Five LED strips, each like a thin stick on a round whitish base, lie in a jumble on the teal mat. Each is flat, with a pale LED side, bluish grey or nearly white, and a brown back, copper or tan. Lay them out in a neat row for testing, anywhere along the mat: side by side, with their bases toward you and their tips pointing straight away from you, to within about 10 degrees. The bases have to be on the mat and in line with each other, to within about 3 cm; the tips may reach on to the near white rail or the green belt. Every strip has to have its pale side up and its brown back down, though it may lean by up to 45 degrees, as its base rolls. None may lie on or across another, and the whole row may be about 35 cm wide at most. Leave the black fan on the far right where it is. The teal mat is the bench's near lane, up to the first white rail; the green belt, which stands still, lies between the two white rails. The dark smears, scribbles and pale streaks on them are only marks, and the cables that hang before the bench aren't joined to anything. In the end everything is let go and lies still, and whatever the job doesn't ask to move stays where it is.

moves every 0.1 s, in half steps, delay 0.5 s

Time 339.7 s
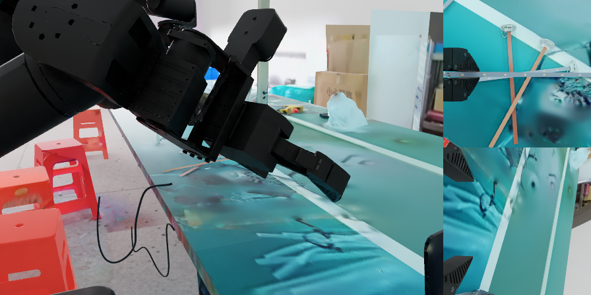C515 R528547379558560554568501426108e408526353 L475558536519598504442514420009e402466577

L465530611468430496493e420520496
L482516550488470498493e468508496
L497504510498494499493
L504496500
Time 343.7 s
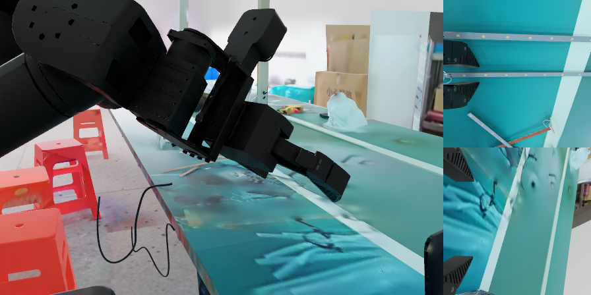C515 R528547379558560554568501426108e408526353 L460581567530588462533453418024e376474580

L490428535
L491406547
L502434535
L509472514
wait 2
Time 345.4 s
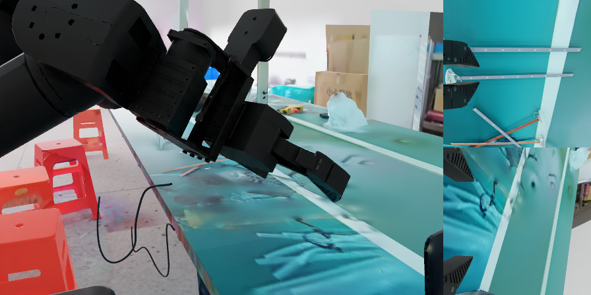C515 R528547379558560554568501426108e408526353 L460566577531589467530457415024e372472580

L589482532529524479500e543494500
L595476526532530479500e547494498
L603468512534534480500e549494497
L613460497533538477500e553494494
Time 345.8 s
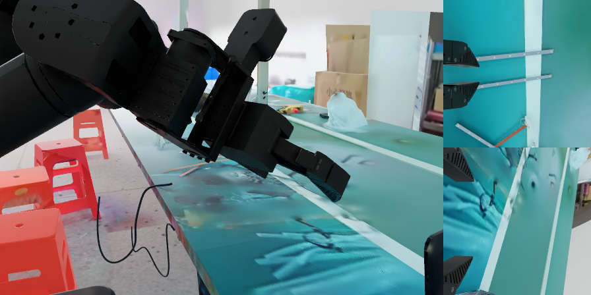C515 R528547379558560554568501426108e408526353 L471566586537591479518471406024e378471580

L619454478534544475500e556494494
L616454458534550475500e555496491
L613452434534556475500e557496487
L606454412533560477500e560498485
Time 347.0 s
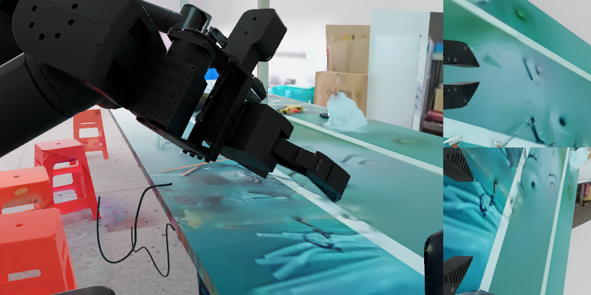C515 R528547379558560554568501426108e408526353 L532544560565573481431547445024e410468574

L451546371538578500500e554510459
L442554392540576501500e552510458
L438558412540574501500e549510456
L436560434542572502500e545510454
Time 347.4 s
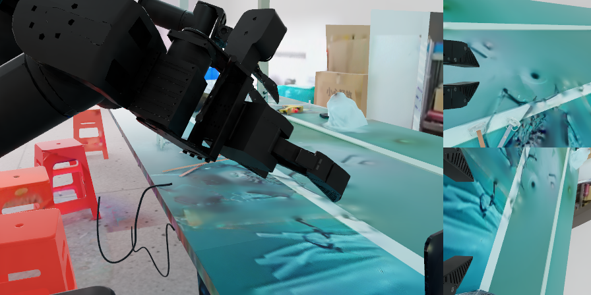C515 R528547379558560554568501426108e408526353 L534545528555576465420560503024e422469568

L440560456543568500500e542510455
L446556473545566501500e538510455
L451552490545562501500e536512454
L463544501543558500500e534510454
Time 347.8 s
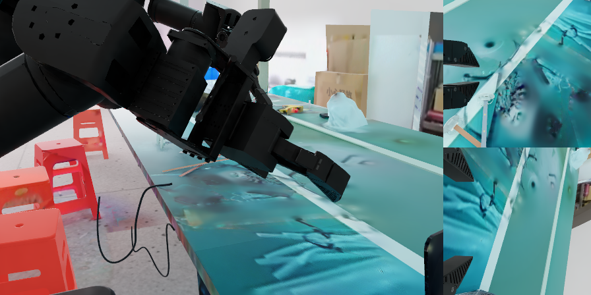C515 R528547379558560554568501426108e408526353 L524554508537585463435552555024e431470560

L475536514543552500500e531510455
L485526519544548499500e528510456
L495520522542546498500e524510459
L502512522538542498500e522510459
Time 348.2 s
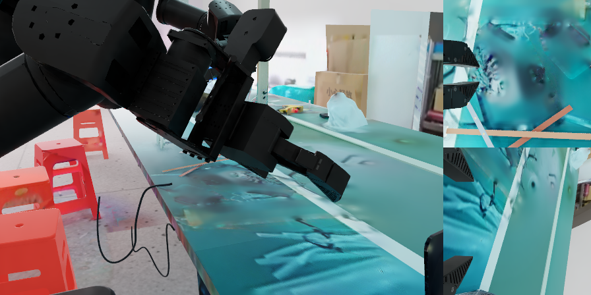C515 R528547379558560554568501426108e408526353 L511567500521596481477524594024e440472550

L508506523536536497500e517510464
L513500523532532495500e515508467
L516496517530528496500e513508471
L517492516527524496500e511508472
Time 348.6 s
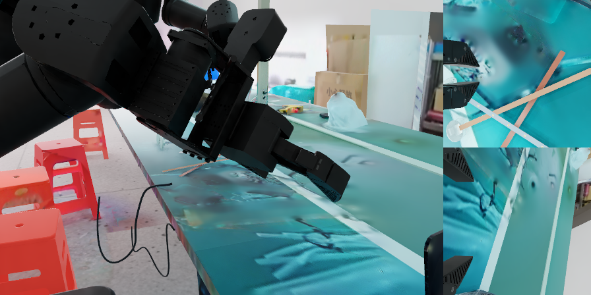C515 R528547379558560554568501426108e408526353 L508573505519598505513492599024e446473542

L516492509522520498500e509506475
L513494509517516498500e507504483
L511494506511510497500e504504488
L505496503506506497500e501502494
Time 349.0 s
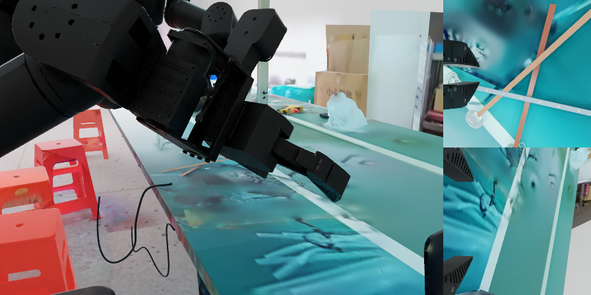C515 R528547379558560554568501426108e408526353 L510573510525594523534469588024e449475535

Le502502496
hold
hold
hold
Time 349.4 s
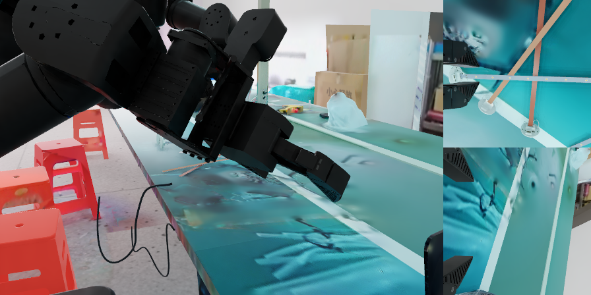C515 R528547379558560554568501426108e408526353 L513571512530590532543458580024e451476531

hold
hold
hold
hold
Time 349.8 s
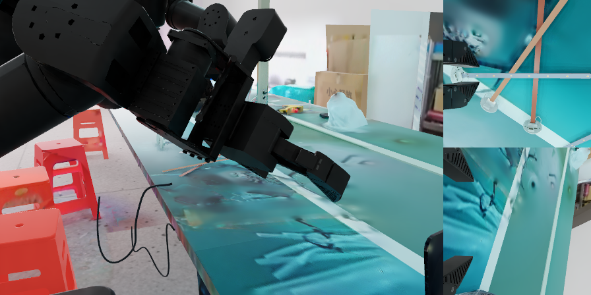C515 R528547379558560554568501426108e408526353 L513571511531589532544457579024e451476531

L499510506
L499516511
L496518512
L494516511
L495516509
L495514509e496520503
L496512507e496522503
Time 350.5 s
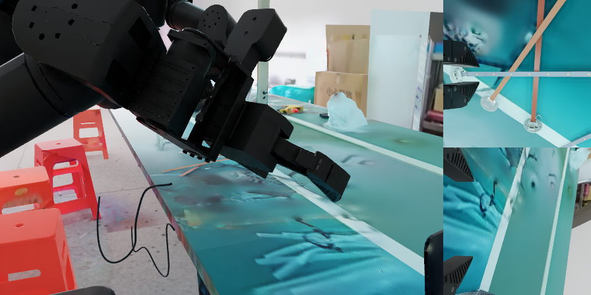C515 R528547379558560554568501426108e408526353 L514572512532589532544456578024e451476531

L496510503
L501508503
L503508504
L503508504
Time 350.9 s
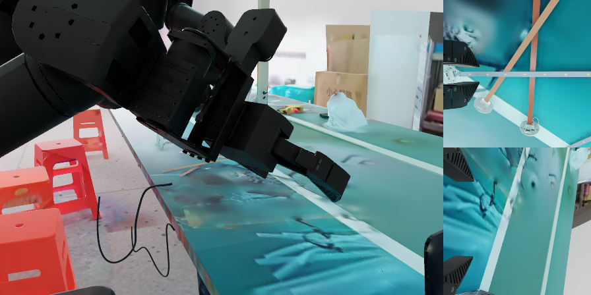C515 R528547379558560554568501426108e408526353 L513575514532589533544456578024e450478532

L503508504
L503508504
L503510504e499518493
L502510501e499518493
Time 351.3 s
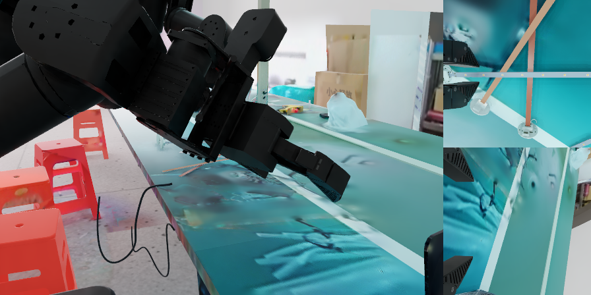C515 R528547379558560554568501426108e408526353 L513576515532589532544456578024e449480533

L501510498
L504506502
L504506502
L501508503
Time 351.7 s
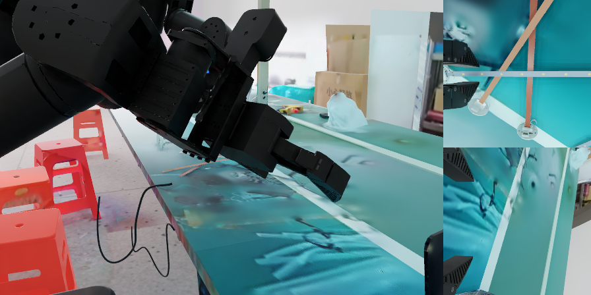C515 R528547379558560554568501426108e408526353 L514578516532589533544455578024e449482533

L501510503
L501508503e499514493
Le499512493
hold
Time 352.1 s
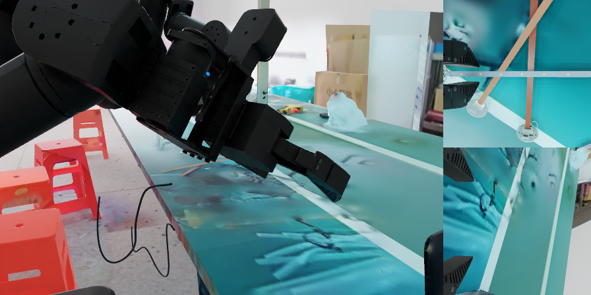C515 R528547379558560554568501426108e408526353 L514579516532589532544456578024e449483532

hold
hold
hold
L500500500501498503476
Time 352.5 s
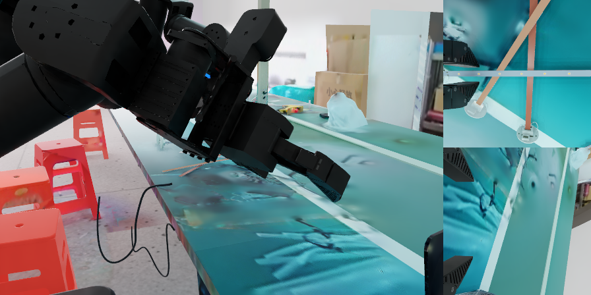C515 R528547379558560554568501426108e408526353 L514581517532589532544456578024e449485532

L500500500501500503476
L501500498500500500484
L500498500500500500492
L500500500500500500492
L501500498500500500492
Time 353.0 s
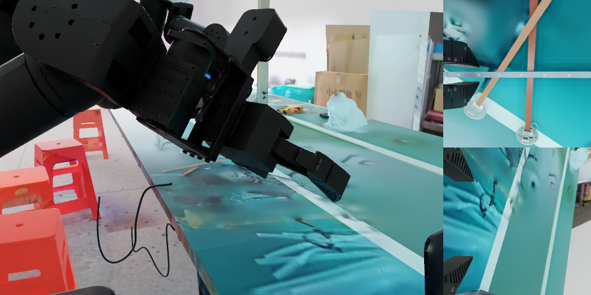C515 R528547379558560554568501426108e408526353 L514581517531589533544456579017e449485532

L500482500
L500464500
L504438500
L504424500
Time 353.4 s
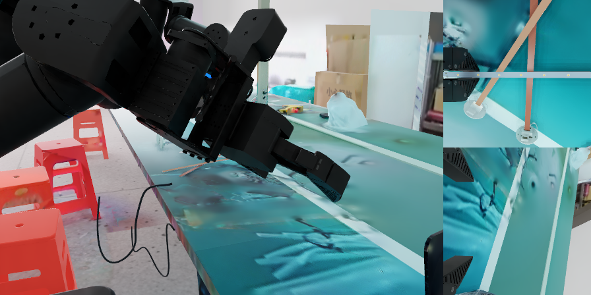C515 R528547379558560554568501426108e408526353 L514581517531589533544456578010e449484532

L504448500
L504480500
hold
hold
hold
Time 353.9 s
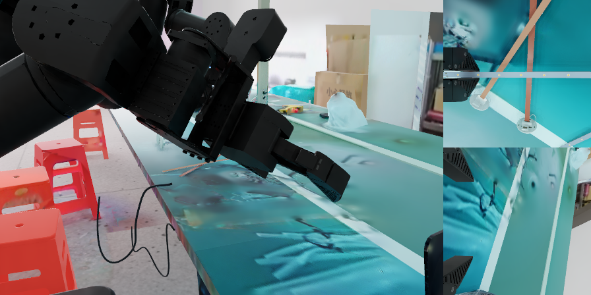C515 R528547379558560554568501426108e408526353 L514571517530590533544457579010e449481533

Le500500500
L498504499496494500492e498500504
L496508498489488499492e495498509
L497510501485482499492e494498515
L497510501482476499492e493498517
L501508498479468498492e492496519
L504508502475462496492e489496524
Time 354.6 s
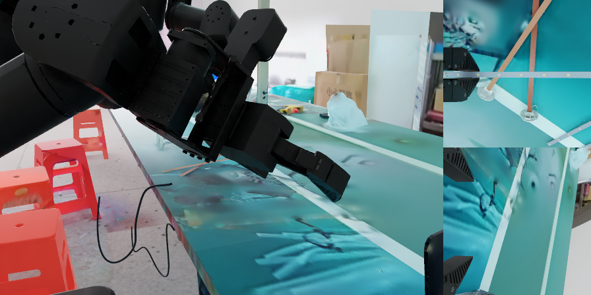C515 R528547379558560554568501426108e408526353 L514569516530590532543457580010e449479535

L507504508473456495492e487496529
L513502514471450496492e484496530
L521498520471444496492e484494530
L528494533470436493492e480494533
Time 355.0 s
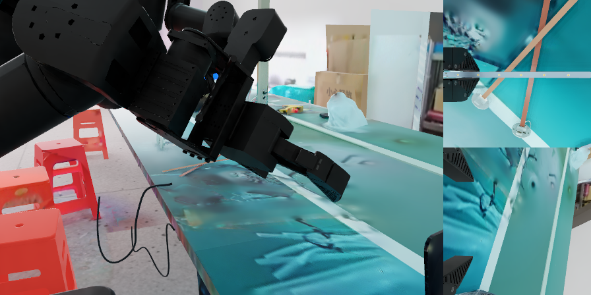C515 R528547379558560554568501426108e408526353 L513571515526594524528469591010e447478538

L532490547470430493492e477494538
L535486562472426494492e475494539
L538484577472422492492e473492538
L534484598474416493492e470492538
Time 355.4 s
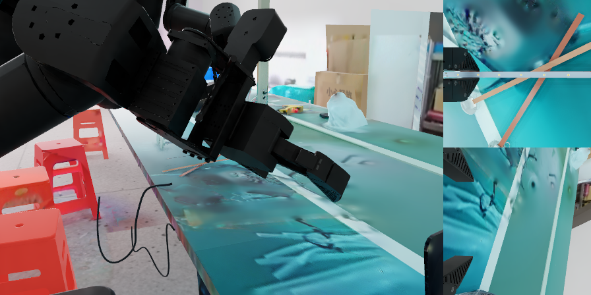C515 R528547379558560554568501426108e408526353 L515572515522597511493490599010e444478544

L527486619475412496492e468492539
L518488632477410497492e467494537
L503492647480408499492e464494537
L483496654480406503492e462494536
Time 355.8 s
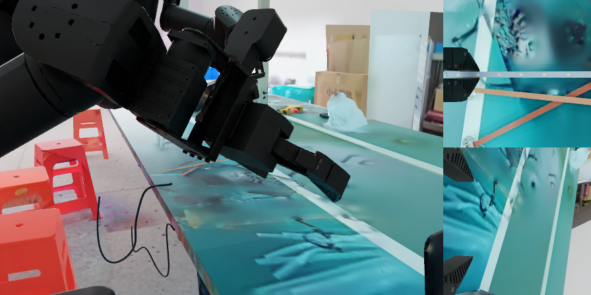C515 R528547379558560554568501426108e408526353 L522569525524597501444513582010e439476551

L463502657479406505492e461494534
L442506659480406507492e459494535
L420512652483408511492e457494534
L404514637482410513492e459494530
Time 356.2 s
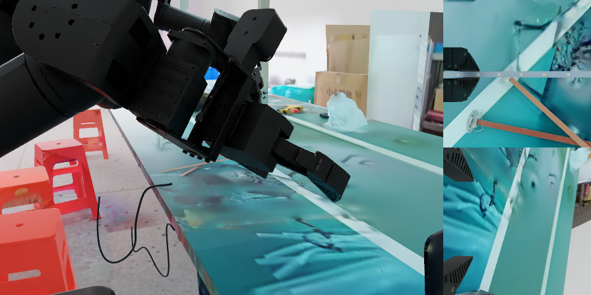C515 R528547379558560554568501426108e408526353 L525567550526597499407525527010e432475559

L392516617481412515492e458494527
L380518601479416518492e459496526
L375518576478422520492e461498522
L374516557478426520492e461498522
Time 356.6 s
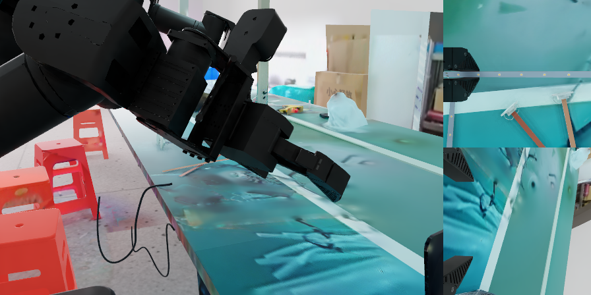C515 R528547379558560554568501426108e408526353 L514568580521598500411519458010e425474566

L378512537476430519492e462496520
L387508521476436519492e464498517
L396506508476444519492e467500514
L408502494477450517492e471500512
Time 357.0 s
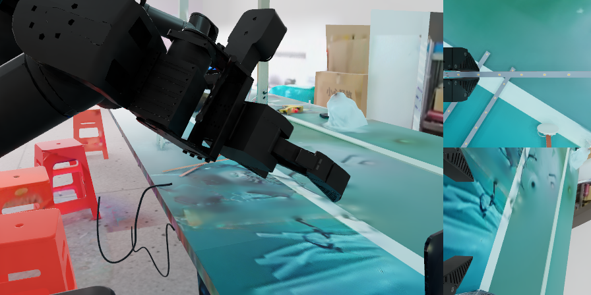C515 R528547379558560554568501426108e408526353 L491572599510599493451499413010e416473571

L421498487478456515492e474498511
L433494485481462515492e477498508
L447494485483468511492e481500506
L460494485486476509492e484500505
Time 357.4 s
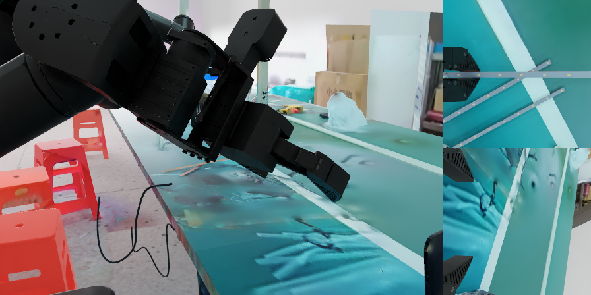C515 R528547379558560554568501426108e408526353 L468574603503597478496478403010e409473575

L469496490492484507492e488500505
L483496493495490504492e495500502
L494498499e497500501
hold
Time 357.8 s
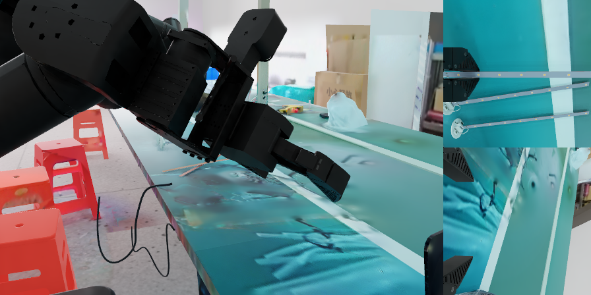C515 R528547379558560554568501426108e408526353 L455573599502593463526464410010e404473576

hold
hold
hold
L500506500
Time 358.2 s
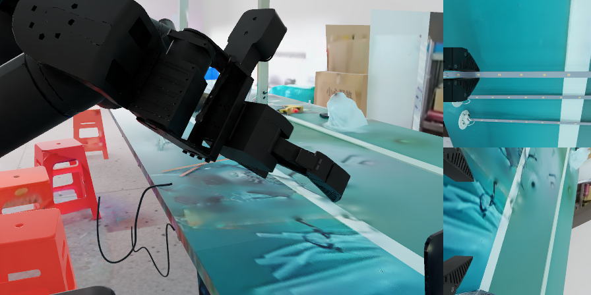C515 R528547379558560554568501426108e408526353 L450572597502592460534462414010e402473577

L500514500
L500518500
L500516500
L500512500
L501512498
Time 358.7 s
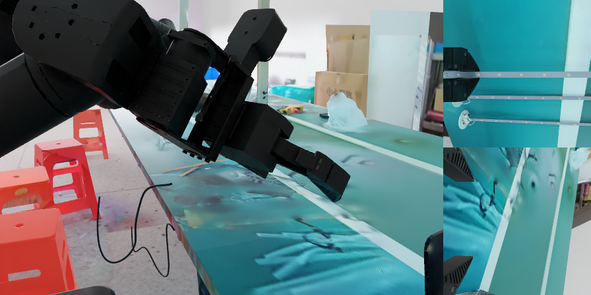C515 R528547379558560554568501426108e408526353 L450572598501592460534462414010e402473577

L501512498
L500510500
L502508501
L502508501
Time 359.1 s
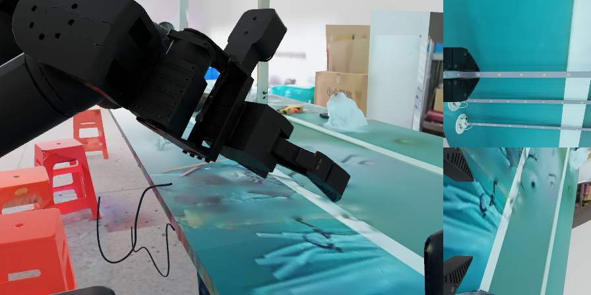C515 R528547379558560554568501426108e408526353 L450575598501592460534462414010e403475577

L501510498
L500510500
L500510500
L502508501
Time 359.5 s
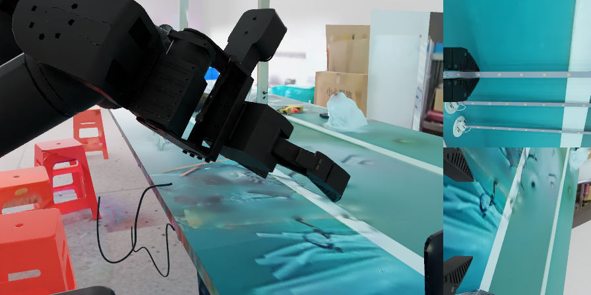C515 R528547379558560554568501426108e408526353 L450577598501592460534462414010e404476576

L501508498
L501508498
L500510500
L502506501
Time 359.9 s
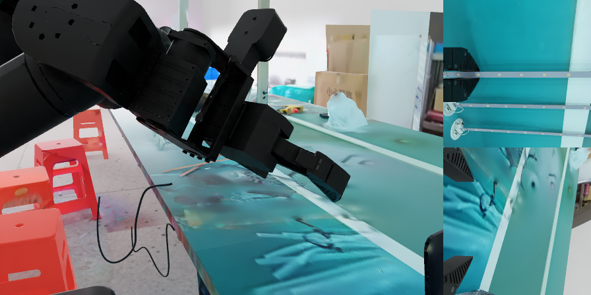C515 R528547379558560554568501426108e408526353 L450579598501592460534462414010e405477576

hold
hold
hold
hold
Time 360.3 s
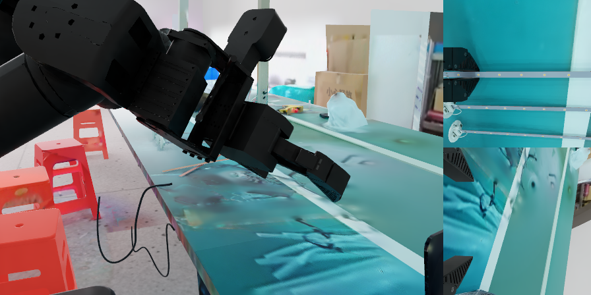C515 R528547379558560554568501426108e408526353 L450581597501592460534462414010e405478576

L500502500498500499516
L500502500498500499516
L497502501500500500513
L497500501502500501506
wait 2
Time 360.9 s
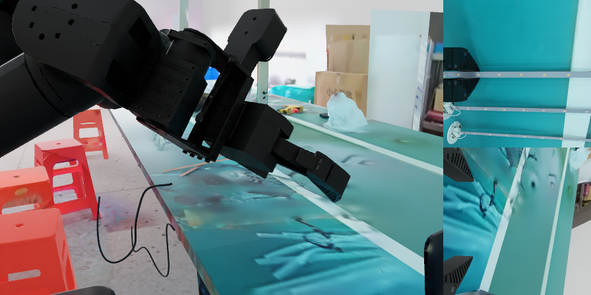C515 R528547379558560554568501426108e408526353 L451581597502591459534461414010e406478575

hold
hold
L498480508
L498460517
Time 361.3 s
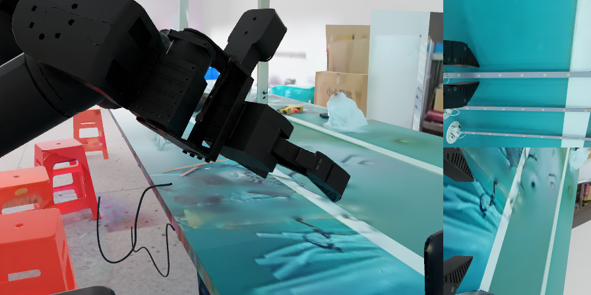C515 R528547379558560554568501426108e408526353 L451581597502592460534462414024e405478575

L495426531
L491406538
L497436528
L502478508
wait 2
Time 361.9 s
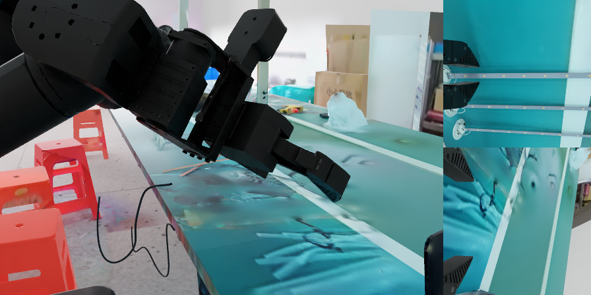C515 R528547379558560554568501426108e408526353 L449574600501591459534461414024e405475576

hold
L503500499500504500500e503500499
L514502503504510497500e508500498
L530504507509520496500e516498495
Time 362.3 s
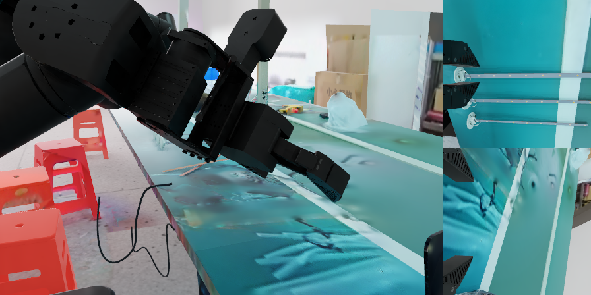C515 R528547379558560554568501426108e408526353 L449566604502592460534462414024e403471577

L544506508514530494500e524498493
L562504504516540491500e531496489
L577502500519550490500e537496486
L591500492522560489500e544498481
L605500477520568488500e548498478
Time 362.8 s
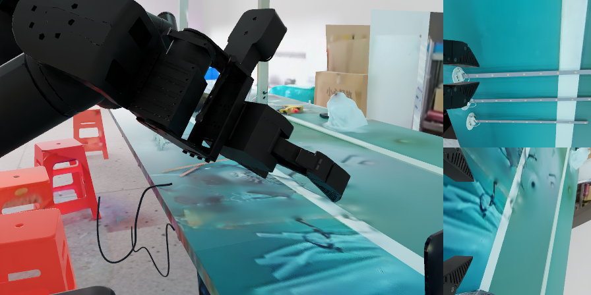C515 R528547379558560554568501426108e408526353 L451566605500593463528464411024e405471576

L616498462520574488500e554498472
L621496444518580487500e556498469
L620496424517586489500e555498466
L614498407517592493500e555500461
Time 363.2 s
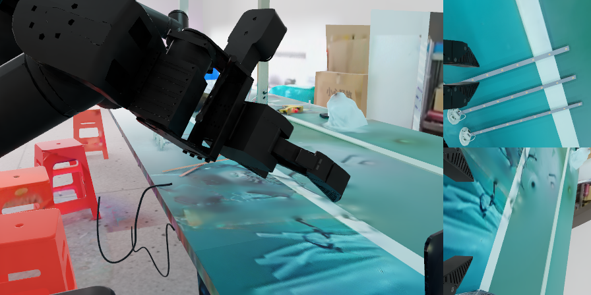C515 R528547379558560554568501426108e408526353 L465567606496597477493477403024e412470573

L607500385514596494500e557500458
L595502369513596498500e554500454
L577506362513596500500e552500453
L558510354512596504500e549502451
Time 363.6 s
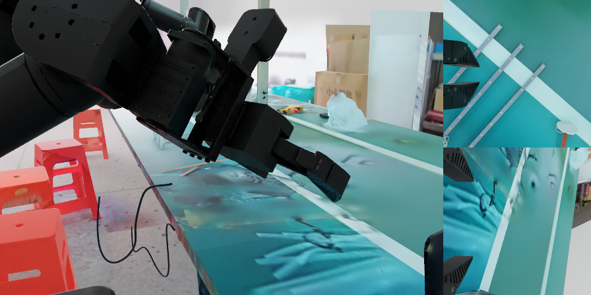C515 R528547379558560554568501426108e408526353 L489566597497600494440494420024e422469567

L537512354510596507500e545502449
L520512361510592510500e541500449
L506514371512586511500e538500450
L493514383511582513500e533500452
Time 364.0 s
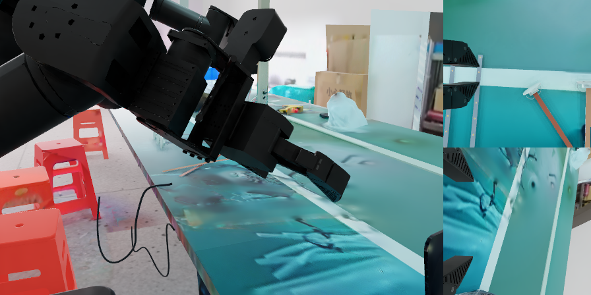C515 R528547379558560554568501426108e408526353 L509566573500600507403502477024e433469558

L482514397511576513500e529502454
L478512418511568513500e524502459
L478510431511560513500e521502461
L479506446512550511500e519504465
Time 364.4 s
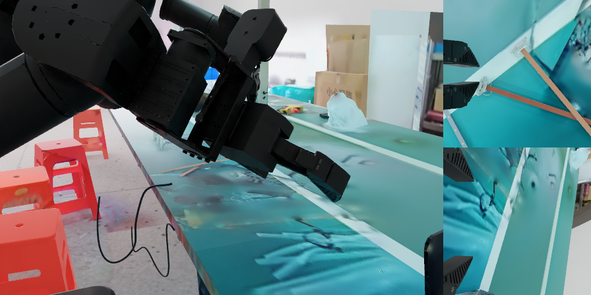C515 R528547379558560554568501426108e408526353 L515568546502599515409495542024e442469549

L482506458510540510500e513502471
L487504470507528508500e510502478
L491502486504516505500e506502489
L496502498502506501500e501500498
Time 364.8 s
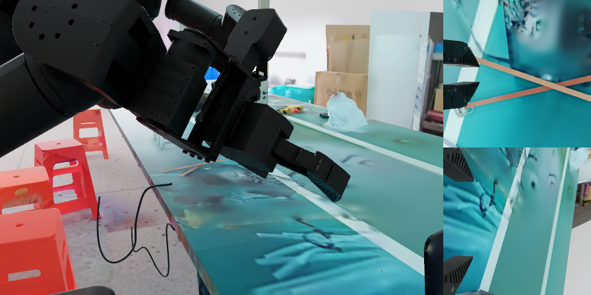C515 R528547379558560554568501426108e408526353 L511571529502597522441483579024e447469540

hold
hold
hold
hold
